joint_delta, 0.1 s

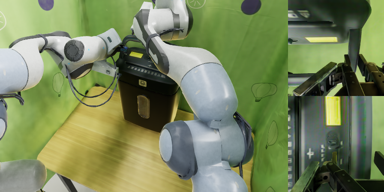R joints 5 29 31 -62 -13 114 119, 701 62 457, 35 27 -90, 93 2 37, 66. L joints 32 -13 -35 -133 34 185 -41, 657 210 442, 87 -1 -49, 1 100 -1, 20. Camera -84 -211 1001, 64 27 -72, 39 -92 0

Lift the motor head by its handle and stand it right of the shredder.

R521530492548491476502460 L504480492486498494489480
